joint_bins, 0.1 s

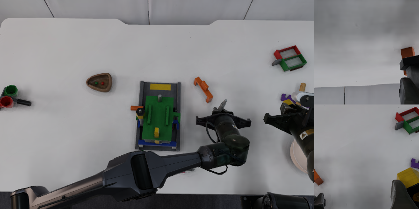R joints -8 41 -23 -6 22 6, 241 -350 240, 77 -12 -63, -17 -99 -2, 25. L joints -75 159 -138 51 67 90, 297 -206 70, 73 -4 -69, 6 100 0, 14. Camera -1 1 858, 38 0 -92, -1 -100 0

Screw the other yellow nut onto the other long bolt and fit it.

128 128 128 128 128 128 0 128 132 125 128 128 127 0
